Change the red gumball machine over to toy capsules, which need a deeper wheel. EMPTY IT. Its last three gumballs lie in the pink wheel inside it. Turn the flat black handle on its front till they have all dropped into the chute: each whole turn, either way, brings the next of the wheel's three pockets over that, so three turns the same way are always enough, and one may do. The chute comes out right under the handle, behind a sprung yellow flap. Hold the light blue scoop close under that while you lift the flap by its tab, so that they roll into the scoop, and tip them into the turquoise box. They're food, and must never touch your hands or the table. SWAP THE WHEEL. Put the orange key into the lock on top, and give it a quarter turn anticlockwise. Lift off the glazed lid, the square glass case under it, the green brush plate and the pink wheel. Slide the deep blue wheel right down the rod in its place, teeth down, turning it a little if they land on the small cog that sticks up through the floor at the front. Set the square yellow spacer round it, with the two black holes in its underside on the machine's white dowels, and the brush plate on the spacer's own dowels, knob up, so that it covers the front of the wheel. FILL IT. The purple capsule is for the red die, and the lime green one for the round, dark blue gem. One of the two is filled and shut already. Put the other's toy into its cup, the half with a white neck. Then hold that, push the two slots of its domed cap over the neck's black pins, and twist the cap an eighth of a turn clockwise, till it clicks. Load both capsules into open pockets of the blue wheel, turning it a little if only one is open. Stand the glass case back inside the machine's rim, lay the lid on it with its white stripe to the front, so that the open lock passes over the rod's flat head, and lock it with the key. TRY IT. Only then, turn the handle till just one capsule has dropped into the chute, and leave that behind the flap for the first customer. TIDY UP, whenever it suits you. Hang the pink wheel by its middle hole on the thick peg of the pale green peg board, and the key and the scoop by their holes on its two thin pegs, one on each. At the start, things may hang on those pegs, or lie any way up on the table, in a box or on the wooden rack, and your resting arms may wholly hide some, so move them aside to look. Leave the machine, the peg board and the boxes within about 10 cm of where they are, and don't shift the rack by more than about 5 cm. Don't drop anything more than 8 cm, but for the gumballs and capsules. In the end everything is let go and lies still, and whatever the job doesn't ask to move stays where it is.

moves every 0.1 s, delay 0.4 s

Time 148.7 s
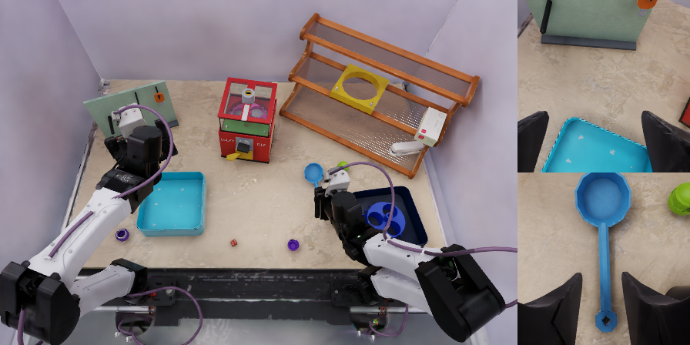C562 R551731356483547587598496521039 L429690373465542584591493542090

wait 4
R499505507502500501495
R499510514503499502495
R499510513502499502500
R497509514503498502500
R493499516507497504500
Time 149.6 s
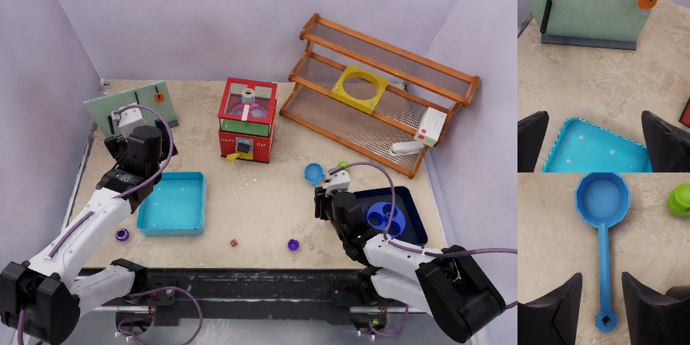C562 R551730357482545587598497521039 L429690373465542584591493542090

R493498518507497504500
R495499513505498502500
R494496512505498502500
R493495512505498501500
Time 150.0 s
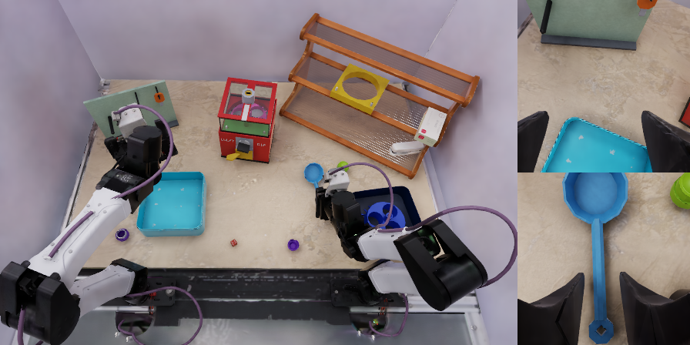C562 R552736360483546587598498521035 L429690373465542584591493542090

R495501511503498500500
R496502512
R495500514503499501500
R495498514503499501500
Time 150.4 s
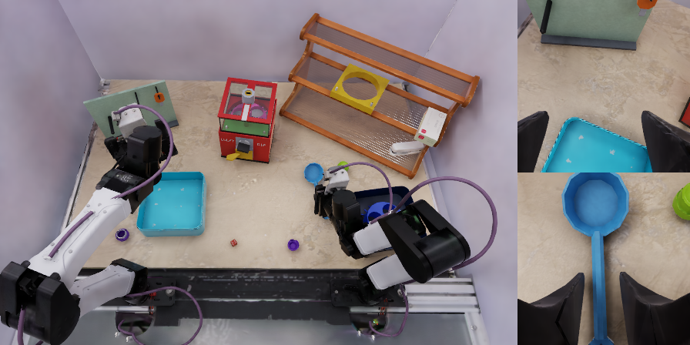C562 R552737362482544588598499521035 L429690373465542584591493542090

R494498511
R496498509
R496498507
R496498507
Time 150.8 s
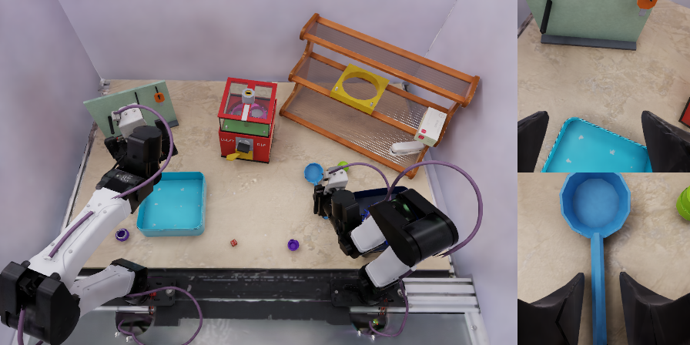C562 R552739364481543588598499521035 L429690373465542584591493542090

R496498507
R497498506
R498500503
hold
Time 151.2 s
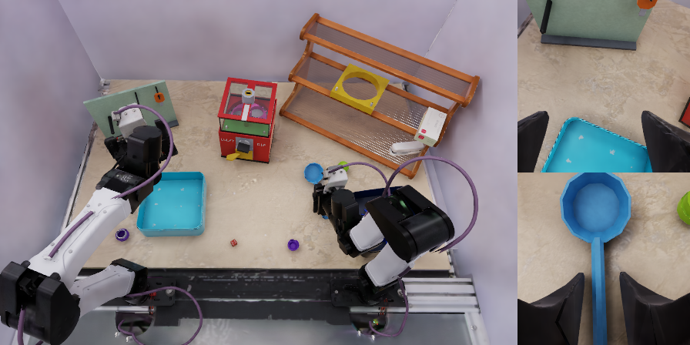C562 R551739364481543588598500521035 L429690373465542584591493542090

R500502499
hold
hold
hold
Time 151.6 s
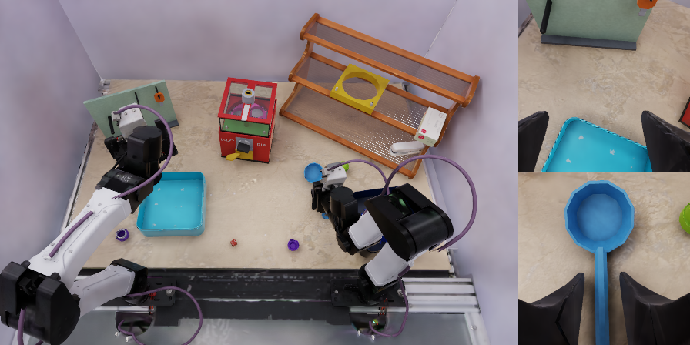C562 R550738366480542589598499522035 L429690373465542584591493542090

R500500500500500500465
R500500500500500500465
R500500500500500500478
R500500500500500500489
R500500500500500500489
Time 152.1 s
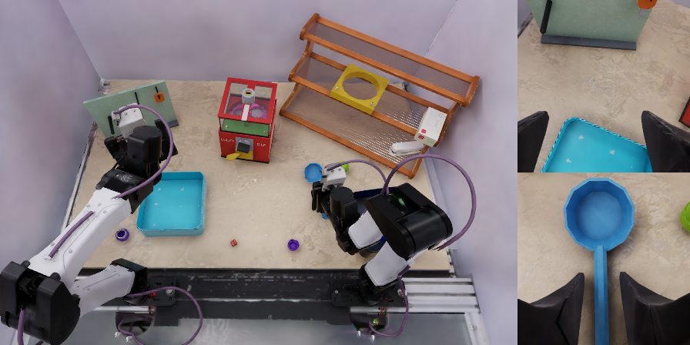C562 R550738366480542589598499522021 L429690373465542584591493542090

R500500500500500500489
R504507492494500497490
R507513484488500494490
R510493490492504496490
R512473496497508499490
R489475489497506500490
